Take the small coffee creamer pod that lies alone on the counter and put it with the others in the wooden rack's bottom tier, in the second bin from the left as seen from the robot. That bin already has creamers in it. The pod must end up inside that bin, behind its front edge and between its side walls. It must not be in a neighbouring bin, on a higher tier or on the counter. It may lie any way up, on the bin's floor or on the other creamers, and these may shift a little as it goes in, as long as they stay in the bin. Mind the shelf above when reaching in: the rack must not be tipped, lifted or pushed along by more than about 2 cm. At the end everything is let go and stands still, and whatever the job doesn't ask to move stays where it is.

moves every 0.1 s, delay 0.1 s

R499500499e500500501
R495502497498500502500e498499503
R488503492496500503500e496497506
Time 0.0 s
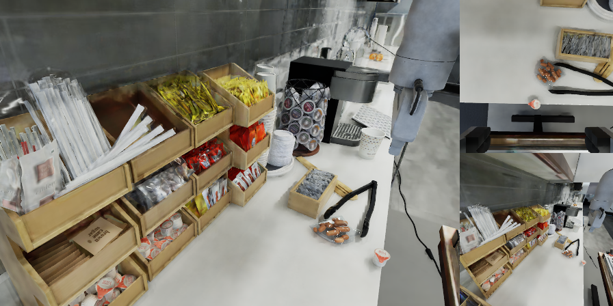C529 R584562381500600500548500588078e687482326

R481506487493500506500e493495510
R472510481490500508500e489493515
R465514476488500509500e483490520
R460518473486500510500e478488525
R457520472484501511500e473487528
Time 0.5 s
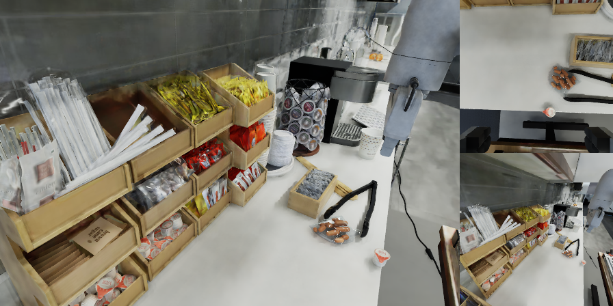C529 R575563375488599491549513586078e685481328

R454522472483503511500e469487530
R453523473482505511500e465487531
R453525475482508511500e461488531
R453527477483510510500e457489529
R455530481485513509500e453490527
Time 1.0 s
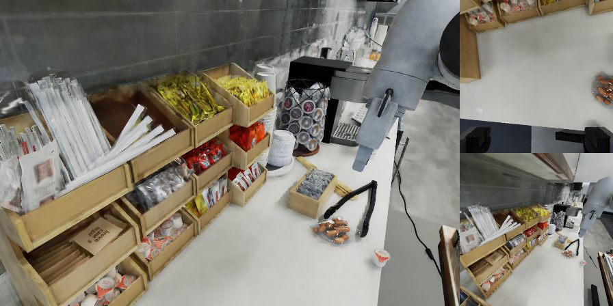C529 R559569364470592473552539576078e675477337

R457534484486515507500e449492525
R461538488488518505500e446494522
R467543493491520503500e442496518
R474549497494522500500e440499513
R482553501497523498500e438501508
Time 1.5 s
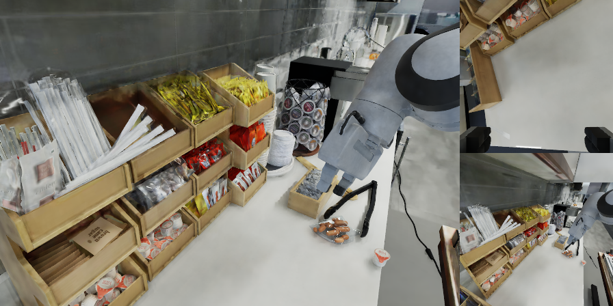C529 R547581360455584469564554555078e660475343

R491557504500525495500e438504504
R500560508503525493500e438507499
R509561510506526491500e438509494
R519560512508526488500e439512490
R527557512511525486500e442514486
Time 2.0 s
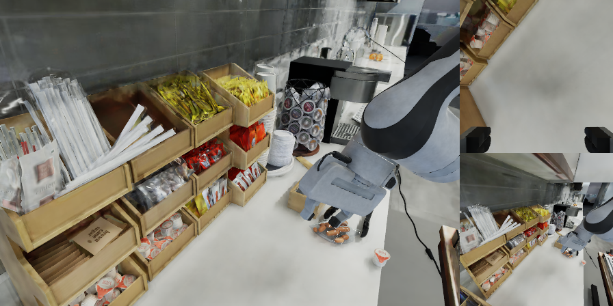C529 R549600362453588487582548530078e642476343

R535553511513524485500e445516482
R542548511515523484500e448518477
R546542511517521483500e451520474
R549535512518520483500e455521472
R550529512518519483500e458522471
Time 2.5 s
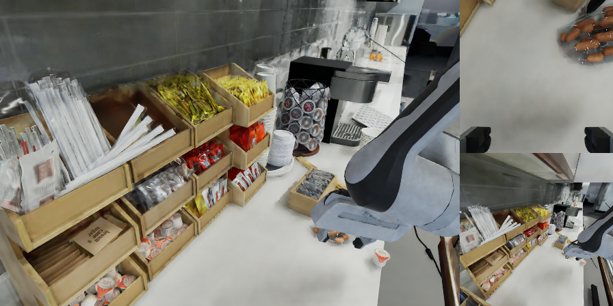C529 R566616366472595514596527509078e627481337

R550523511518518483500e462522471
R549517509517516484500e466522472
R545513507516514485500e470521473
R540509506515512486500e474520474
R535506504513511488500e477519475
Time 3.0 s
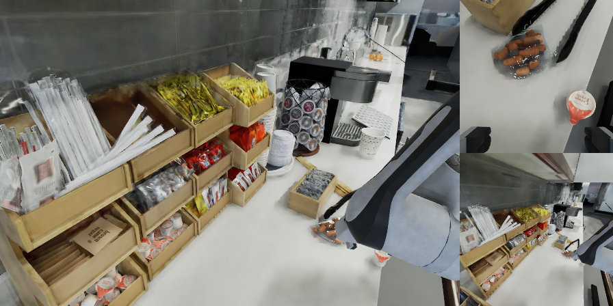C529 R585621368495593536599509491078e618486329

R528504503511509490500e481517478
R520503503509506492500e484515481
R513502503507504494500e487512486
R507502503505502496500e490509489
R503502502504501497500
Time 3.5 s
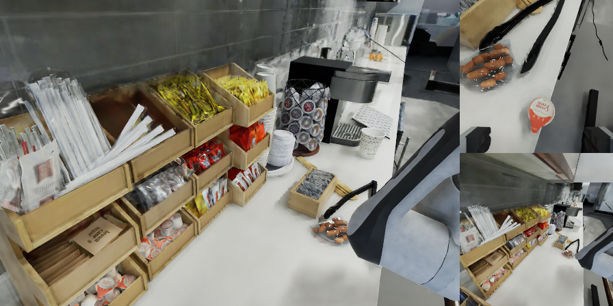C529 R593622368506590544599502483078e614489325

R501502502503501498500
R501502501502501498500
R501502501502501498500
R501502501502501498500
R501502501502500498500
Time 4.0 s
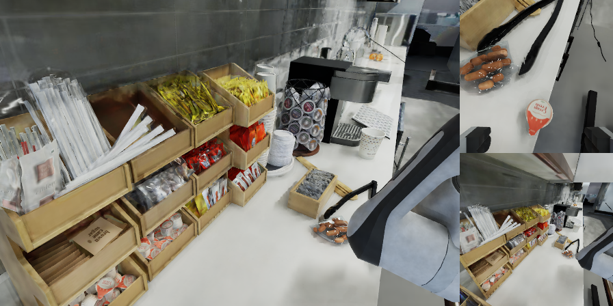C529 R594621368506589545599502483078e614490324

R500502501502500498500
R500502501502500498500
R500502501502500498500
R501502501502500498500
R501502501502500498500
R501502501
R501502501
R501502501
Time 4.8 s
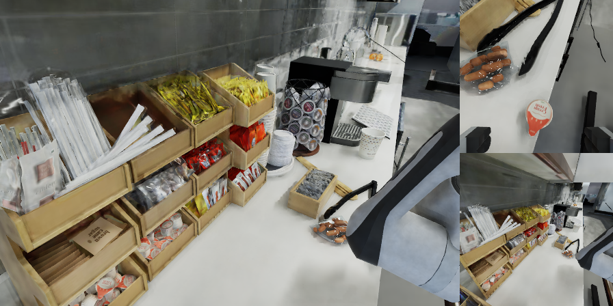C529 R594622369507589545599501483078e613490324

R500502500
hold
hold
hold
hold
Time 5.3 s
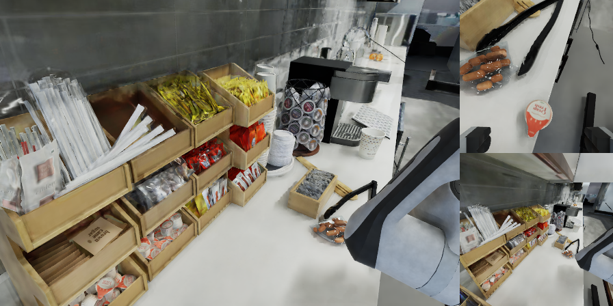C529 R594622369508588546599500483078e612491322

hold
hold
R501506503500500500495
R502512506500500500495
R502519509500500500495
R503525511500500500495
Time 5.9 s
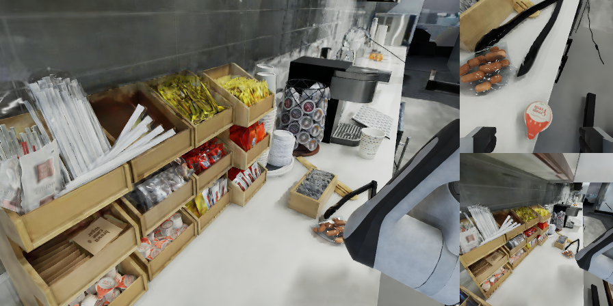C529 R594624370508588546598500482071e611493321

R502527512500500500495
R501527513
R500524512
R500522511
R500518509
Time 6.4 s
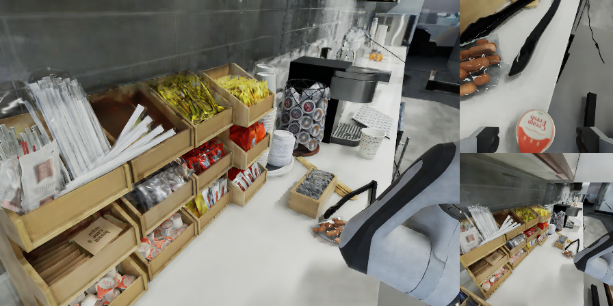C529 R595631374509588546598499482064e606499316

R500516507
R499513506
R499511504
R499508503
R499506502
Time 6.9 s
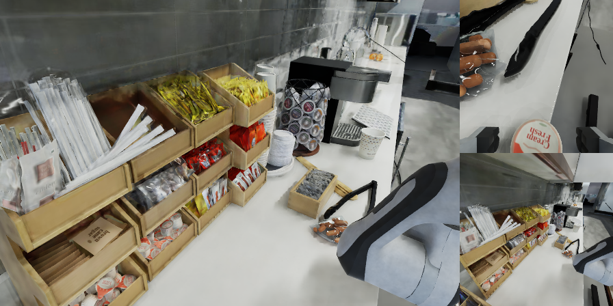C529 R595635376509588547598499482064e603503312

R500505501
R500504500
R500504500
R500504500
R500504500
R500504500
R502504500
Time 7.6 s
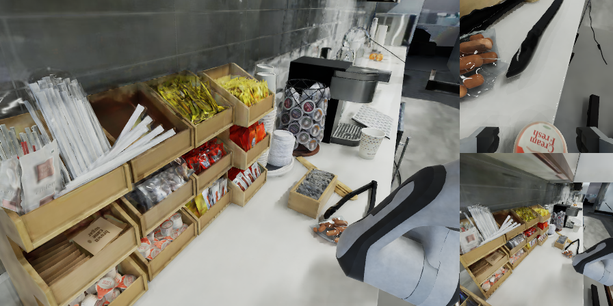C529 R594636376508588547599500483064e603504312

R504503499
R505502499
R505500498
R505500498
R504499498
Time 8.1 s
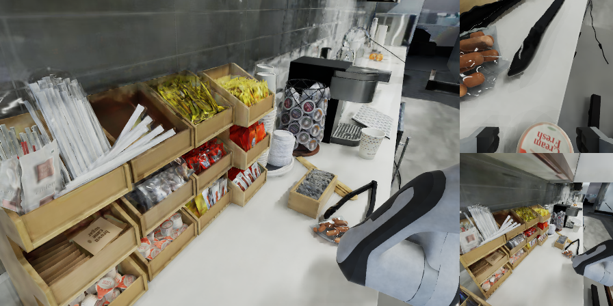C529 R594637376508588547599500483064e602505311

R504499498
R504499498500500500495
R504499498500500500495
R504499499500500500495
R505499499500501500495
R505499500499501500495
R505499501499501500495
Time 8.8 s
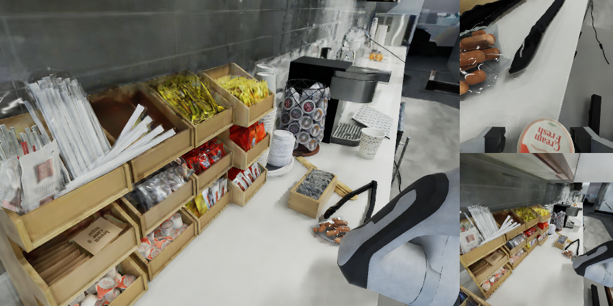C529 R594637376507588547599500483045e603505310

R505499501499501500495
R505499501499501500495
R505499500499501500495
R505499500499501500495
R505499500499501500495
